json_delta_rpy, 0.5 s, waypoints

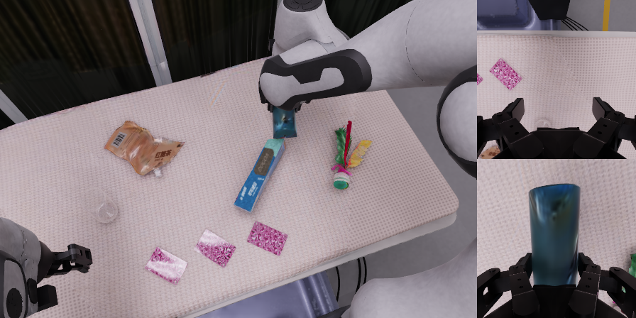R 558 -281 102, -1 -1 -100, -35 -94 1, 54. L 300 275 220, 0 0 -100, 0 100 0, 85. Camera 98 13 893, 41 -15 -90, -35 -94 0

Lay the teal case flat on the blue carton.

{"right": {"position": {"x": -107.2, "y": 93.3, "z": 0.9}, "rotation": {"roll": 0.4, "pitch": -0.2, "yaw": 41.9}, "grip": 0.16}, "left": {"position": {"x": 0.0, "y": 0.2, "z": -0.1}}}
